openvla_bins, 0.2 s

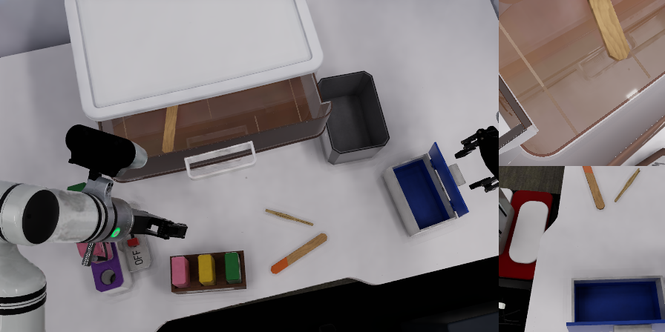R 358 3 859, -31 37 88, -34 -91 26, 49. L -137 87 816, 26 13 96, 92 26 -29, 63. Camera 978, 0 -28 -96

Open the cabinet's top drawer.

128 129 129 128 128 127 204 128 128 128 128 128 128 255
